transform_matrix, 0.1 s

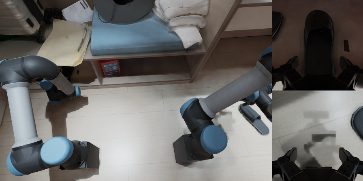R 295 -769 101, 2 16 -99, -32 -93 -16, 85. L 655 581 66, 71 0 -71, 0 -100 0, 85. Camera -108 -2 1175, 46 -2 -89, -6 -100 -1
right matrix: 0.948 -0.318 0.022 0.295 -0.318 -0.935 0.158 -0.769 -0.029 -0.157 -0.987 0.101; gripper: 0.085
left matrix: 0.709 -0.004 0.705 0.655 -0.004 -1.000 -0.002 0.581 0.705 -0.001 -0.709 0.066; gripper: 0.085

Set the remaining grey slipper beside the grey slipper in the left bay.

right matrix: 0.992 -0.120 0.045 0.280 -0.125 -0.983 0.131 -0.825 0.029 -0.136 -0.990 0.086
left matrix: 0.710 -0.004 0.704 0.655 -0.004 -1.000 -0.002 0.581 0.704 -0.001 -0.710 0.066
